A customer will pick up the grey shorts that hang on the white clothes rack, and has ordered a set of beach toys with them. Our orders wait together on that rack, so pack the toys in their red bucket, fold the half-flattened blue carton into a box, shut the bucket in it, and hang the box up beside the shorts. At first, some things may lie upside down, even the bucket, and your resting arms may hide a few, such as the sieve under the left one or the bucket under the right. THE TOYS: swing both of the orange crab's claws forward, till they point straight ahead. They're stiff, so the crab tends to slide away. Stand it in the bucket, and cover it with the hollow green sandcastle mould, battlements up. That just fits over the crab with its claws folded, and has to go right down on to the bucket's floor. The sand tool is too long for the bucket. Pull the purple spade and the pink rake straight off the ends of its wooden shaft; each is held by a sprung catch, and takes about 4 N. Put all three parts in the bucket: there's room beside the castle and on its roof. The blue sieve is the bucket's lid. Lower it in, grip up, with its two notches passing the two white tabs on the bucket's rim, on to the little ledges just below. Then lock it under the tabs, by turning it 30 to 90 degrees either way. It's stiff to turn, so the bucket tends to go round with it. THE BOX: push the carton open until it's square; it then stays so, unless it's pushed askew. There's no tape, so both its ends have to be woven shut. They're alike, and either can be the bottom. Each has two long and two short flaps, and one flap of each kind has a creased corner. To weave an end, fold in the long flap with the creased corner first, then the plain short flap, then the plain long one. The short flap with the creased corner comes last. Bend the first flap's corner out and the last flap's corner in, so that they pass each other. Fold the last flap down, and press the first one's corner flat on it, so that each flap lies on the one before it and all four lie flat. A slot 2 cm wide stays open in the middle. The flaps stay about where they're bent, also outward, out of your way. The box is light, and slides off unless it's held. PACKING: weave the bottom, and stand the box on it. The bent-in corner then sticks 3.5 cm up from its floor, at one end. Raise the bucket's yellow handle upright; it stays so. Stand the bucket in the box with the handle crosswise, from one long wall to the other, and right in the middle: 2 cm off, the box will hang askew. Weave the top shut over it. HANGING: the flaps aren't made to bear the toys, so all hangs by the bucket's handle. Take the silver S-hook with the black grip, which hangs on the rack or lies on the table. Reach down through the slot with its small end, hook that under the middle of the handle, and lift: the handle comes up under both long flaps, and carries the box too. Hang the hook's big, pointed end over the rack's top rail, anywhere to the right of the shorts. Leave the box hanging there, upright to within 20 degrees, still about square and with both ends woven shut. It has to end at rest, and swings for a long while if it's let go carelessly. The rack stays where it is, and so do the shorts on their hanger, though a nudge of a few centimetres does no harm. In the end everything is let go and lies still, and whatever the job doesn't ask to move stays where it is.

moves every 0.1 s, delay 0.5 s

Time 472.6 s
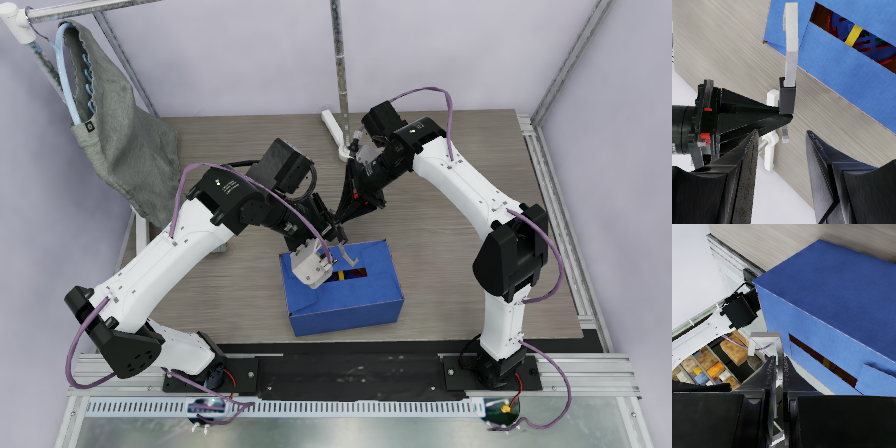C560 R496682361431570485571570501005 L492668347562579505430558459036

L510517505505494498500
L509518506506493497500
L509511507507493495500
L509509508507494494500
L509507508505495495500
L509507508503496496500
L508506507502497497500
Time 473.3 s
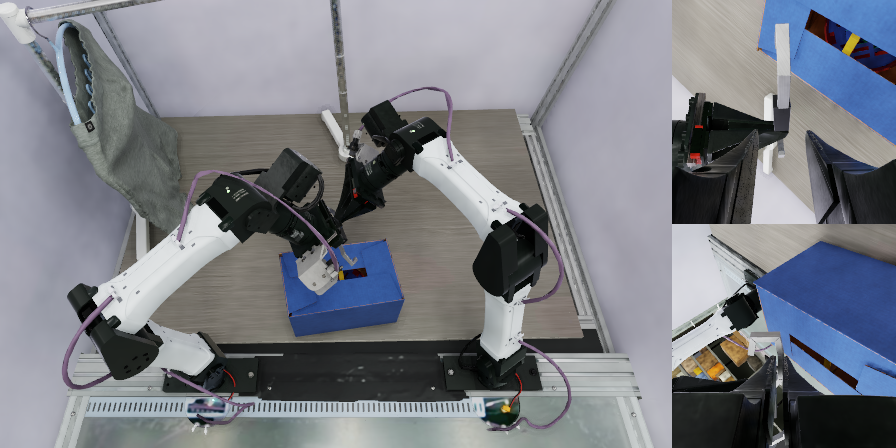C560 R495681361430570486571571501005 L495673346560579506429557459036

L508508506501497497500
L507511505501497498500
L507513505
L505512504
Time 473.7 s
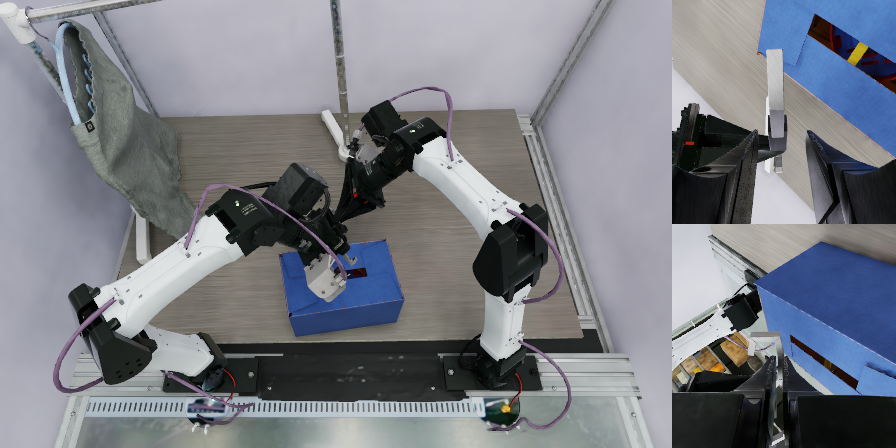C560 R495681361430570486571571501005 L497676347562578511431560460036

L503508503500499500500
L500505501
L500505501
L499504501
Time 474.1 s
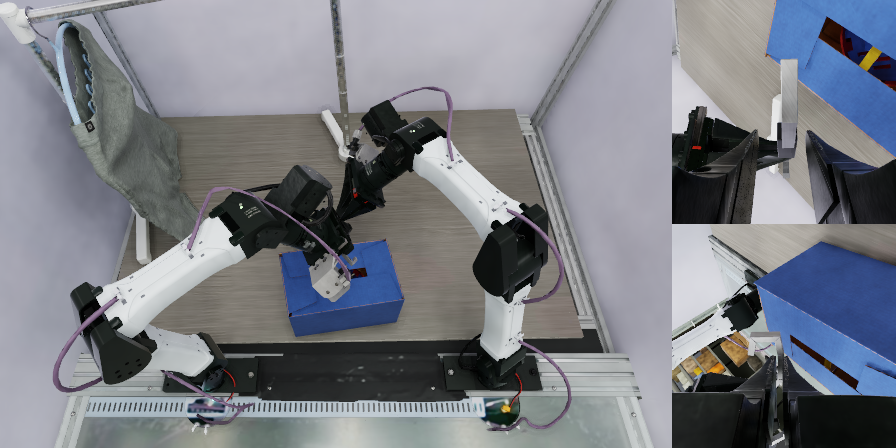C560 R495681361430570486571571501005 L500677347564576512432563461036

L499504501
L499504501
L499504501
L499504501
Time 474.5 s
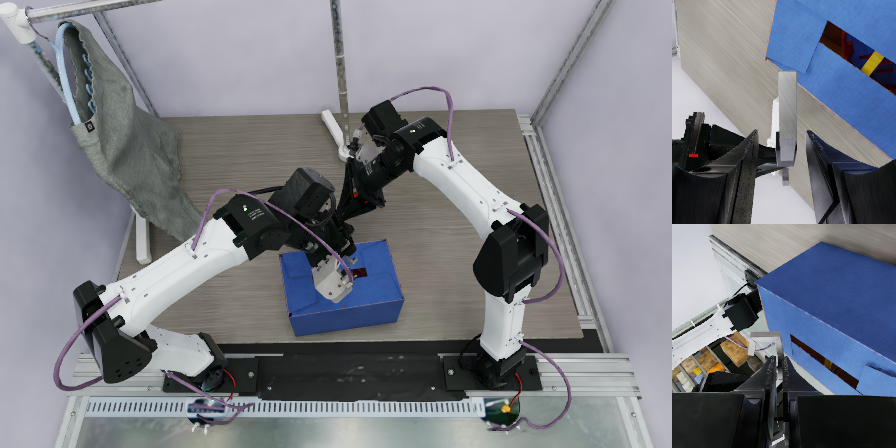C560 R495681361430570486571571501005 L500678348564576512432563462036

L500504501
L499504501
L500503501
L500502501
hold
L500501501
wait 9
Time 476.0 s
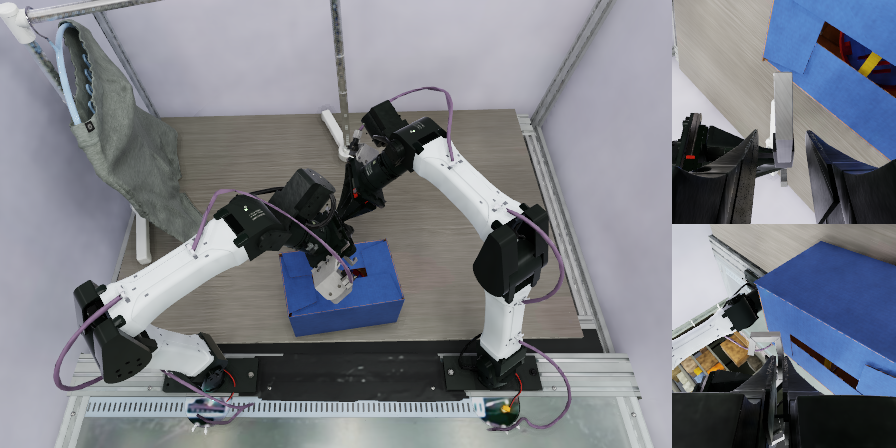C560 R495681361430570486571571501005 L500679348563576512432562461036

L498496497498504498500
L496493495497507497500
L497494497497505497500
L497496498497502498500
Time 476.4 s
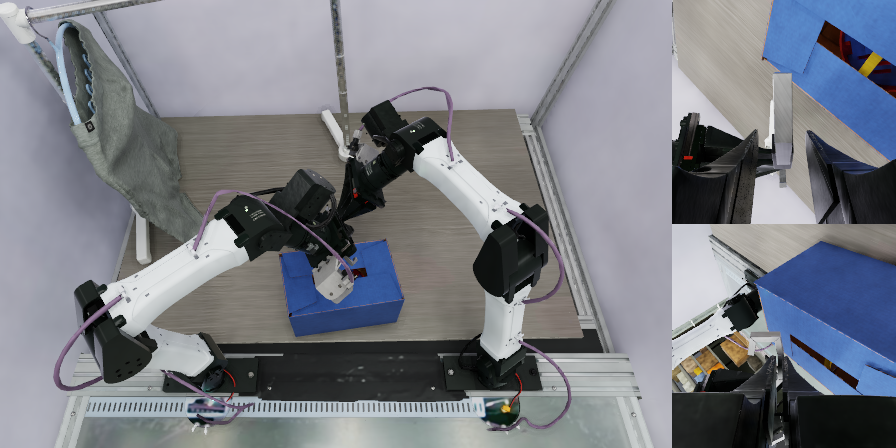C560 R495681361430570486571571501005 L500679348563576513432562461036

L498495498
L498495498
L499495498499501499488
L499495498499501499488
L498495498499501499491
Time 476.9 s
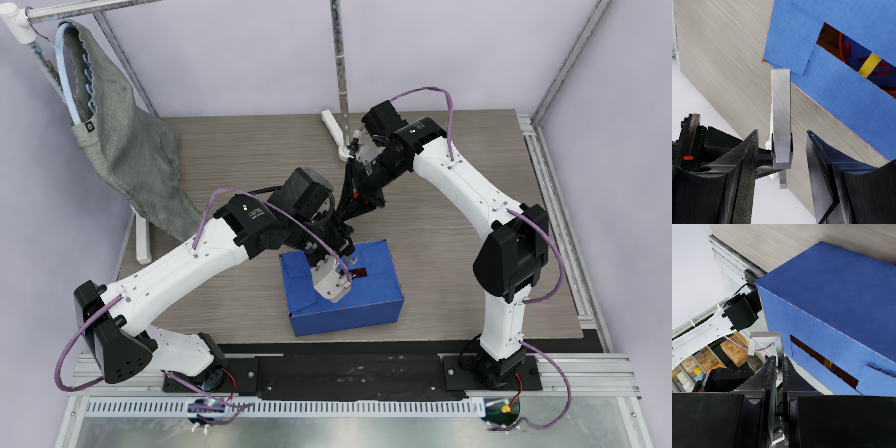C560 R495681361430570486571571501005 L500679348564576511432563461036

L498495498
L498495498
L499495498
L499495498499501499476
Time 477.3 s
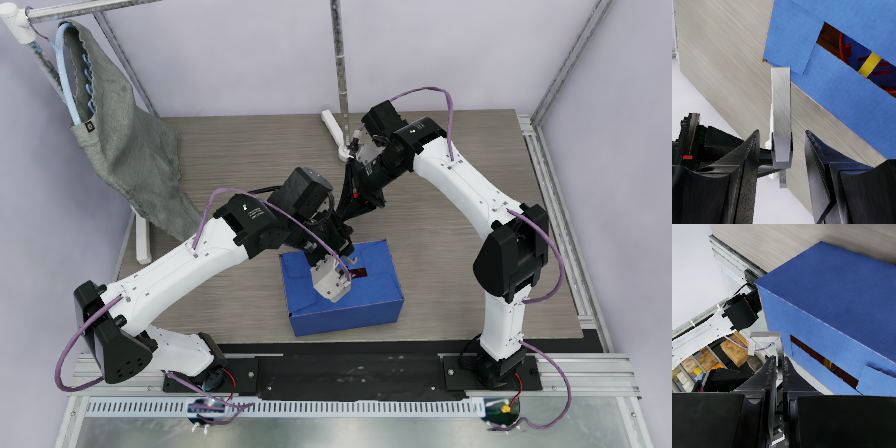C560 R495681361430570486571571501005 L500679348564576511433563461029

L499495498499501499476
L499495498499501499485
L498496498498501499487
L498496497498501499487
L498496498498501499487
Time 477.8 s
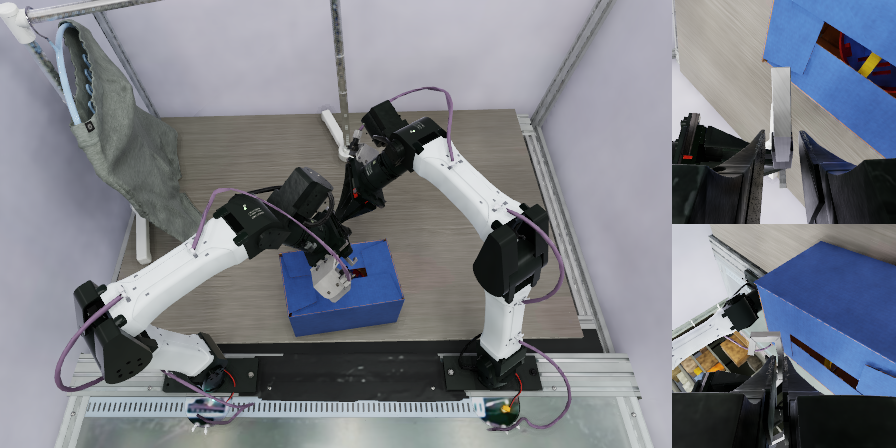C560 R495681361430570486571571501005 L500679348564576511433563461020

L498497498
L498497498
L498497498
L498497498
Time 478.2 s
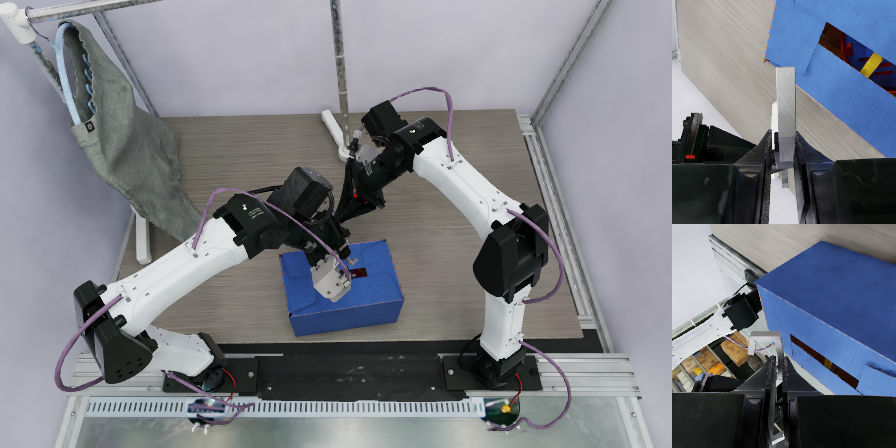C560 R495681361430570486571571501005 L500679348565575511433563461013

L498497498
L498497498
L499498498
L499498498
L499498499
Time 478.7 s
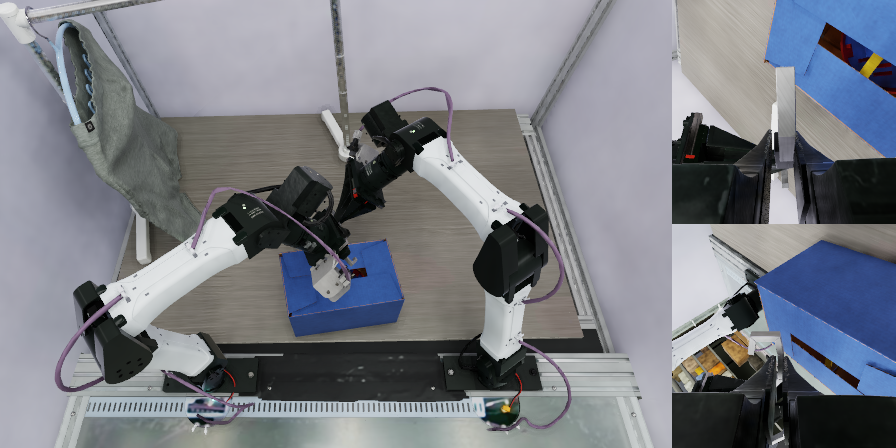C560 R495681361430570485571571501005 L500679348565575510433563461013

L499498499
L499498499
L499499499
hold
